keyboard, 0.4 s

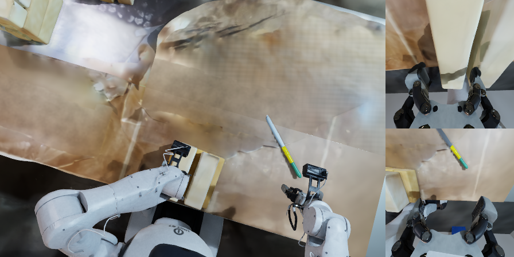R 375 1013 -154, 7 97 25, 96 0 -28, 116. L -71 1120 -97, 1 100 5, 93 1 -36, 95. Camera 1331, 0 100 7, 100 0 0

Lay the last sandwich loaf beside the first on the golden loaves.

L> a32 r73 w32 z25
